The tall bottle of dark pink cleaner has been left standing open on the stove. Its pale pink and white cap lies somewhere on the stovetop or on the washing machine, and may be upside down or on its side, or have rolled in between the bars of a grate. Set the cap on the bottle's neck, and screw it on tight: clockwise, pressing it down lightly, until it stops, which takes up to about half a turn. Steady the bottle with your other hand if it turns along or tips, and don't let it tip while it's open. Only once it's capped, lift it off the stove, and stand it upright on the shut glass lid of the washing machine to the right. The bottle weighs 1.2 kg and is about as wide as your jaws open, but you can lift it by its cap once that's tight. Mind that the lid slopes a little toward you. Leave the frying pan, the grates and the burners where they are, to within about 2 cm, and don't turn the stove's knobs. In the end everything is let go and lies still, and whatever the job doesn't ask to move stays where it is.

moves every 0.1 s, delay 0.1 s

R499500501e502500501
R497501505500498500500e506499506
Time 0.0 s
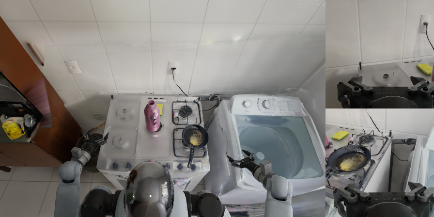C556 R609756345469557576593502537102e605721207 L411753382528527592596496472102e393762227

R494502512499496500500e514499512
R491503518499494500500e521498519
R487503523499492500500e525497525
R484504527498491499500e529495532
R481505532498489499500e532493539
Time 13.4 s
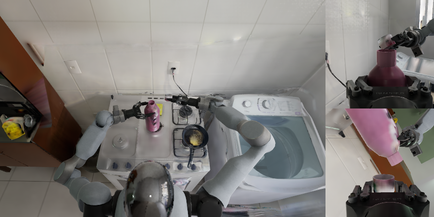C556 R511720421402501519483453413045e604672330 L491735411593510535536497407081e377754310

R482487493516488501490
R481488493516489501490
R480489493516489501490e490514514
R479490493516488500490e489516515
R479490495515489501490
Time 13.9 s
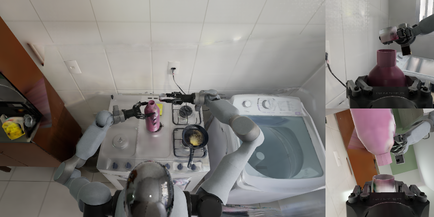C556 R501714417400499497503480402045e597676338 L491735411593510535536497407081e377754310

R486494498510494501490
R488497498506496500490
R488498497505496500490
R486497496505496500490e497509505
R489499497504497500490e501511503
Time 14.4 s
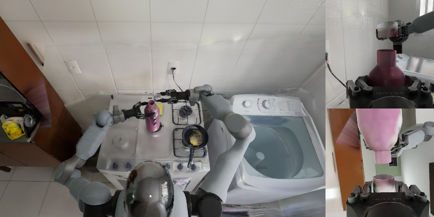C556 R493712415401501487513494401045e593680342 L491735411593510535536497407081e377754310

R492496499503498502490
R494497499503499501490
R494498498503498500490
R494498498502498500490
R493498498502498500490e500507502
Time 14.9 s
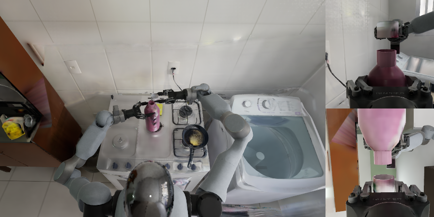C556 R490711414401500484516498401045e592682343 L491735411593510535536497407081e377754310

R494499498502498500490e502509501
R497497501
R499498501
hold
hold
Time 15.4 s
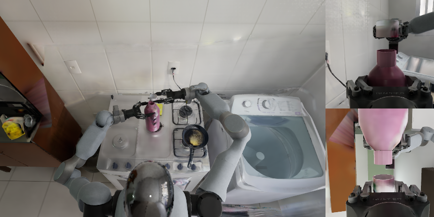C556 R489711414402500483517500402045e592685344 L491735411593510535536497407081e377754310

hold
R495502499
R491506498
R491510497
R494512498
R497512499
R499512499e504513500
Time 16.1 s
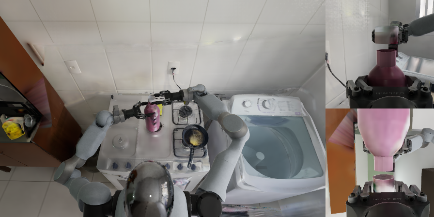C556 R486715413402500483517500402045e591687345 L491735411593510535536497407081e377754310

R500512500e505514500
R501508501
R500505500
R500505500
R500506500
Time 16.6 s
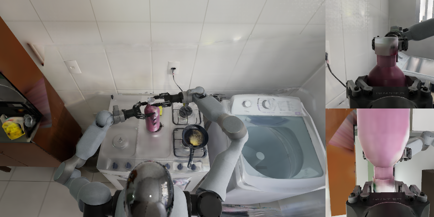C556 R485720413401500483517500401045e592691346 L491735411593510535536497407081e377754310

R500506500
R500504500e504509499
R500504500e505510499
R500502500
R500504500
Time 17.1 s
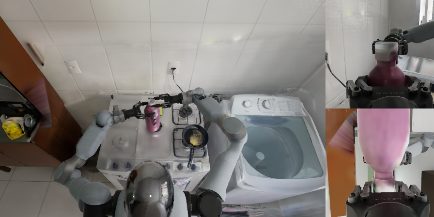C556 R485722413402500483517500402045e592694346 L491735411593510535536497407081e377754310

R500504500
hold
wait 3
R500502500
R500504500
R500505500
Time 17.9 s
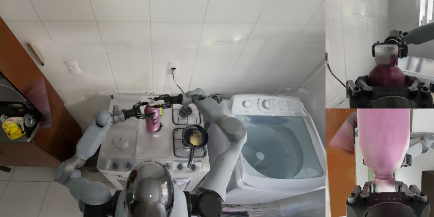C556 R485724413402500483517500402045e592695346 L491735411593510535536497407081e377754310

R500506500
R500508500
R500510500
R500510500
R500510500500509499490e520500488
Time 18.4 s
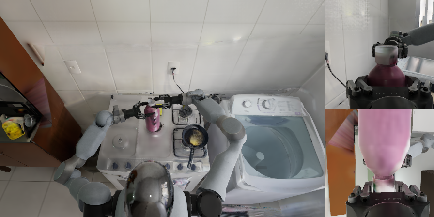C556 R485724413402499482518501402045e595695344 L491735411593510535536497407081e377754310

R500510501500517498490e535493476
R502510497498519498490 L501501497
R502510497498519498490 L501501497
R502510497498519498490 L501501497
R503510497498519499490 L501501498
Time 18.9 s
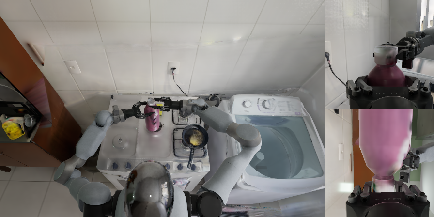C556 R486724414401499516484502401046e607691334 L490735412593510536536497407081e377754310

R503510497498519499490 L501501498
R502509498498519499490 L501501498
R502508498498519499490e514503484
R502507498498519499490e512507488
R502506498498519500490
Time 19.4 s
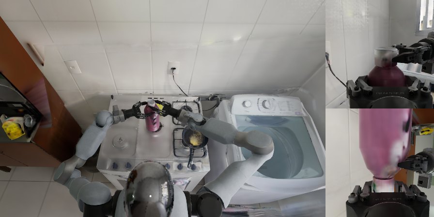C556 R487725414413499550450502413046e614688326 L490735412593510536536498407080e377754310

R502505499498519500490
R502504499499519500490
R501504499499519499490
R501504499499519500490e489509514
R501504499499519500490e485513519
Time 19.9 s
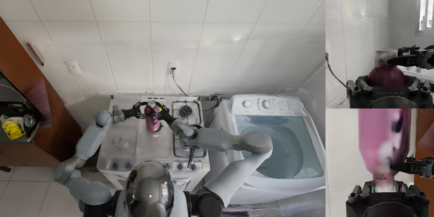C556 R488725414436499577423502436046e610688330 L491735411593510535536498407080e377754310

R501504499498519500490
R501504500498519500490
R501504500499519500490
R501504500499519500490
R500504500499510499490e478511516
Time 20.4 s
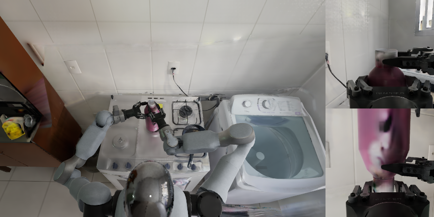C556 R489725413467499594406500467046e598692341 L491735411593510535536498407080e377754310

R499504500e496509504
R500504500
R500504500
R501504500
R501504500
R500504500
R500503500
R501503500
R501503500
R501503500
R500503500
R500503500
R501503500499501500520
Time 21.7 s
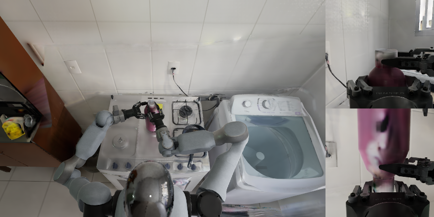C556 R489725413469500595405501469046e594694345 L490735411593510535536498407080e377754310

R501503500499501500520
R500503500500500500517
R500497500501500500505
hold
R500498500
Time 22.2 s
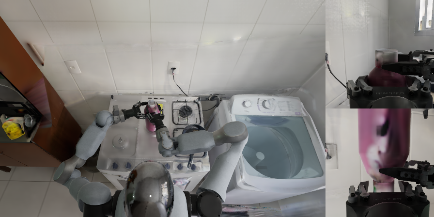C556 R489727413469501595405501469064e596694343 L491735411593510535535498407080e377754310

R500497500
R499497500499492498500
R499496499497485495500
R506496502497484493500
R504496501497483493500
R505497502497484494500
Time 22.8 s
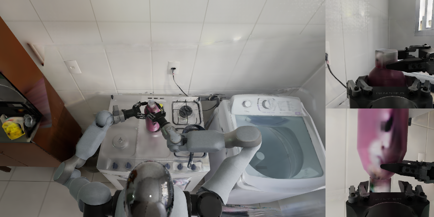C556 R487726412446509584416507445064e607689333 L491735411593510535535498407080e377754310

R506497503497485494500
R506499504497484493500
R505498505498484493500
R505498505497485494500
R505499505497484494500
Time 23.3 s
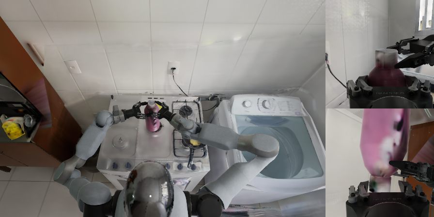C556 R486725412424522561439511421064e615683323 L491735411593510535535498407080e377754310

R505498505497484493500
R505499506497484493500e493485503
R503498505498484493500
R504500506497484493500
R503499506497484493500
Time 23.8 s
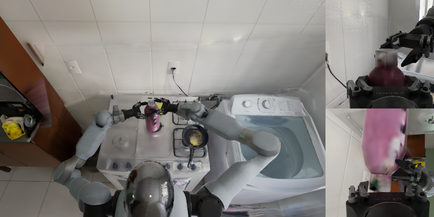C556 R486725412412535532470511405064e612678325 L491735411593510535535498407080e377754310

R503499507497484493500
R503499506497483493500
R503499507498484493500
R502500507498484494500
R501500505497484494500
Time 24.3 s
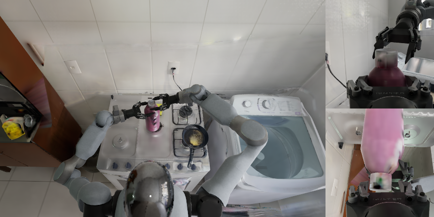C556 R485725411411546500504507400064e599675335 L491735411593510535535498407080e377754310

R502501506497484493500
R501499506497484493500
R500499508499491496500
R500500508
R502502503
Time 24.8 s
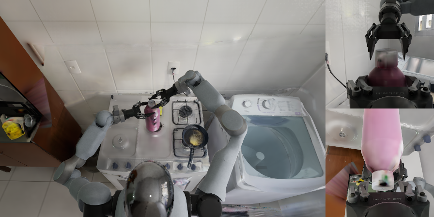C556 R485725413418553480525502403064e585675345 L491735411593510535535498407080e377754310

R501502500
hold
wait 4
R500500500500500500460
R500500500500500500460
R500500500500500500460
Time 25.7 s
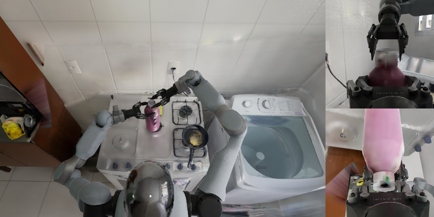C556 R485725413418553480525502403044e585676345 L491735411593510535536498407080e377754310

R500500500500501500460
R500500500500501500460
R500500500500500500460
R500502500
R500504500
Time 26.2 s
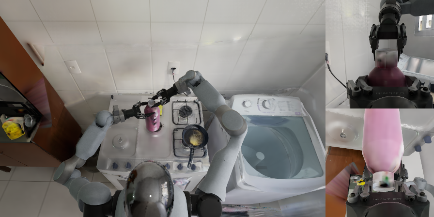C556 R485725413418553480525502403044e586675344 L491735411593510535536498407080e377754310

R500506499
R500506500500509500490
R500505501499517500490
R501506499499519499490
R501506498500520499490
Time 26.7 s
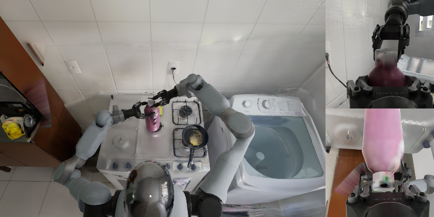C556 R485725414415552496506501400045e594673338 L490735412593509536536497407080e377754310

R501505498500520499490
R502505498500519499490e520488477
R502505498500519499490e517489479
R502506498500519498490
R502505498499519499490
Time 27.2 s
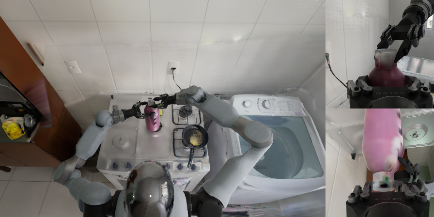C556 R486725414419552527470502405045e604668327 L490735412593509536536497407080e377754310

R502505498499520499490
R502505498500520499490
R502505497500519498490
R502505497500519498490
R502505498500519499490
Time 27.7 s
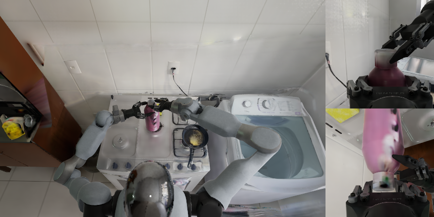C556 R487725414434552554437501422045e607665323 L490735412593509536536497407079e377754310

R501505498499519499490
R501505498499519499490e483486507
R501505498500519499490
R502505497500519498490
R502505497499519498490
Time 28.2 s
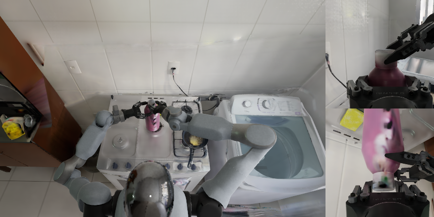C556 R488725414458552574413501450046e598660327 L490734411593509535536498407079e377754310

R501505497499518499490 L500502500
R500505497499518499490 L500503500
R500505497499519499490 L500503501
R499504498499511499490 L499503501
R498504498 L499504502
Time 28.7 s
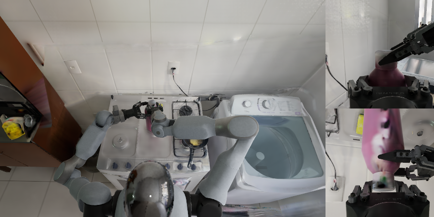C556 R490725414483552584402502479045e584655334 L491734411593509535535497406077e377754310

R498504497 L499504502
R498504497 L499503502
R498504497 L499503502
R498504497 L499504502
R498504497 L499504502
R498504497 L499503502
R498504497 L499503502
R498504497 L499504501
R498504497 L499503501
R498504497 L499503502
R498504497 L499503502
R498504497 L499503501500500501527
R498504497 L499503501500500501527
R499504497 L499503502500499501523
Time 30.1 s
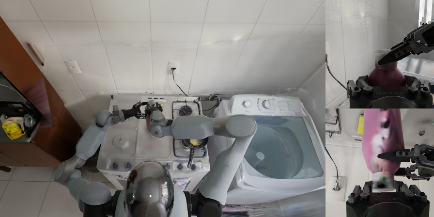C556 R489725414483552584402502479045e583655335 L491737410594511534534496406095e377754310

R499504497 L498495504501499499508
R499504497 L498495502
R500504497 L499496502
R500504497 L500497501
R500504497 L500498501
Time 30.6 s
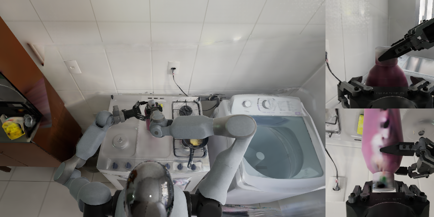C556 R489725414483552584402502479045e582655335 L491736411593510535535497406102e377753309

R500504498 L486496495
R500504498 L472493490
R500504497 L478497493
R500501498 L481495491500502501500
R500499499 L475491486500504500500
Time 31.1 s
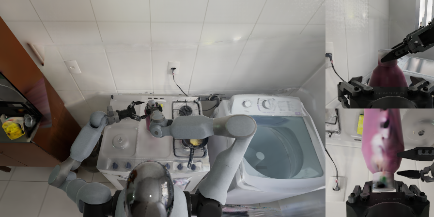C556 R489725414483552584402502479045e583654334 L482733407594510533533497406102e372750305

R501498499 L476491493
R501494499 L479491493500504501500
R500489500 L476486489499509501500
R500487501 L474484495500506500500
R500474502 L471483495500507500500
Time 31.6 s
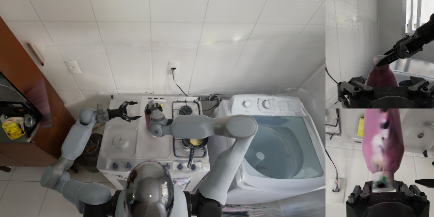C556 R489725412483555582402502479045e584653333 L470726402597510524524498403102e368744304

R500460503 L468479488500510500500
R500448507504498502490 L476484497500505500500
R500443510506497503490 L491497502
R502449510505498503490 L500503500
R501462508504498502490
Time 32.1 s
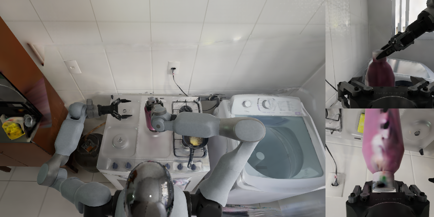C556 R490713412480557580403503474045e587651328 L461720400598510515515498401102e366740306

R501466507504497503490
R502466507505497503490
R503465508505498502490
R502467508505498502490 Le497494499
R502470508505498502490 Le496493499
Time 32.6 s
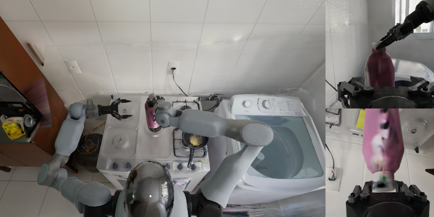C556 R491707412475558578405502468045e592650325 L462721399598509514515497401102e366739306

R502472507505499502490 L499499501
R502472507505500502490 L499498501
R501472507505499502490
R500472507505499502490
R501472507505499502490
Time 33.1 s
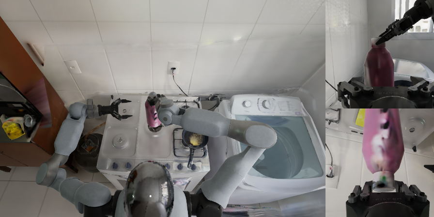C556 R491705413473558577406502465045e594651323 L461720399598510515515497401102e365738306

R501474506505500502490
R501476506505501502490
R501478506505501502490
R501479506505501502490
R500479506505501502490
R500479505504501502490
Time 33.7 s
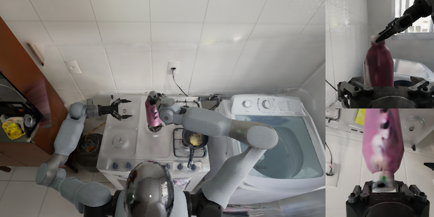C556 R491702414472556578406502465045e594651323 L461720400598510515515497401102e365738306

R501484504503500501490
R501491503
R501497501
R500498500
hold
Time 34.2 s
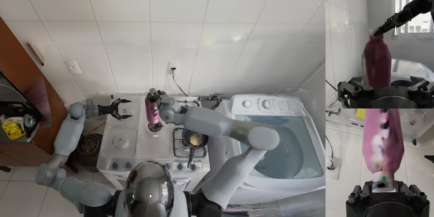C556 R492698414471554579406502465045e595650321 L461720400598510515515497401102e365738306

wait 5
R505500503500502500490e500499499
R521502511500506499490e502497495
R545505521500513498490e504493489
R571507529501519497490e507491483
R592506531501524497490e509489477
R612505528501528497490e510488473
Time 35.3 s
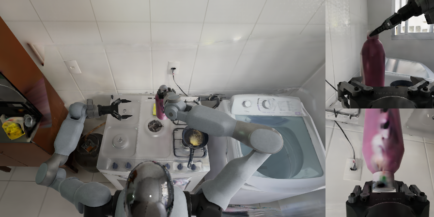C556 R517699424492553584401505488045e597647315 L461720400598510515515497401102e365738306

R629503521501532497490e511488469
R643501509501535498490e511488466
R651499494502537498490e511489464
R654499478502538498490e511492464
R651501462501538499490e511494464
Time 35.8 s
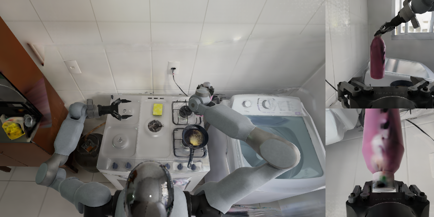C556 R587699424545550574413507548045e603642298 L461720400598510515515497401102e365738306

R643504447501537501490e510496464
R630506435501536502490e509498465
R615509428501534502490e508500468
R596512427500530502490e507501472
R577513432499525502490e506502476
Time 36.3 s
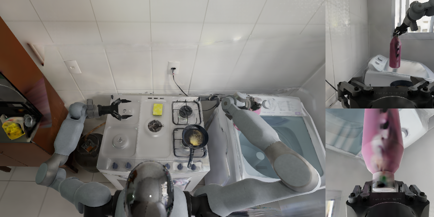C556 R648703391578552536457502590045e608641282 L461720400598510515515497401102e365738306

R559512441499521502490e504501481
R541509454500516501490e502501487
R523505472499509500490e501500492
R509502488499503500490e499499497
R503500496
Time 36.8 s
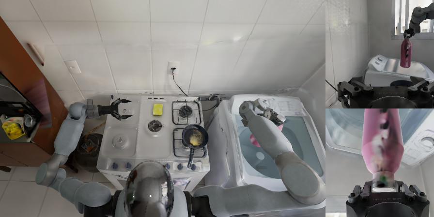C556 R666708373582554518479501598045e611643275 L461720400598510515515497401102e365738306

R501499498
R501500497
R501500497
R501500498
hold
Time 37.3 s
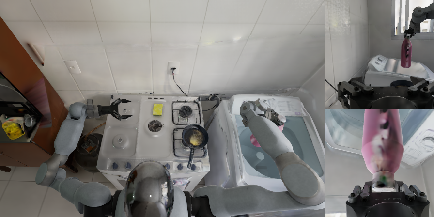C556 R666707372582554518479501598045e611643275 L461720400598510515515497401102e365738306

hold
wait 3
R500513500
R500525500
R500521500e493494510
R500515499e489490510
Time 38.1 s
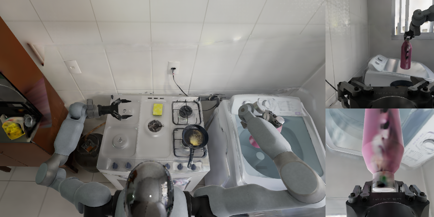C556 R666715372582555517478501598045e611643276 L461720400598510515515497401102e365738306

R501510500
R501511496501501499490
R501509491502500500490
R500508488503500501490
R500509487504500501490e498497489
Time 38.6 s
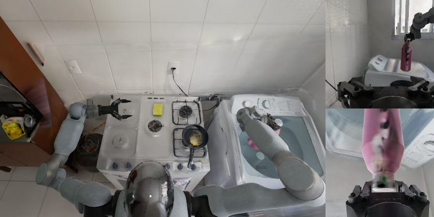C556 R666716370583552519479498598045e609641276 L461720400598510515515497401102e365738306

R499508489503500501490e497496491
R498508492
R498508494501500501490
R499508494
R499508493501500501490
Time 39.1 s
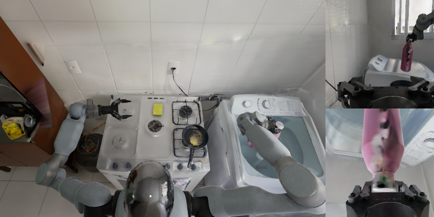C556 R666717367583551522478493597045e608640272 L461720400598510515515497401102e365738306

R499508493
R499508493501500501490
R499508494
R499508496
R499507497
